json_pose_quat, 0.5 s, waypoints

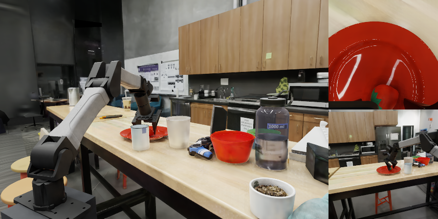R 562 117 29, 49 10 -86, 20 -98 0, 74. Camera -258 -463 268, 86 50 -13, 50 -86 -3
{"arm": {"position": [0.562, 0.117, 0.029], "rotation": [0.026, -0.961, -0.098, -0.259], "gripper": 0.074}}

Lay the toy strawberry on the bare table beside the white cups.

{"arm": {"position": [0.571, 0.119, 0.029], "rotation": [0.021, -0.958, -0.085, -0.273]}}
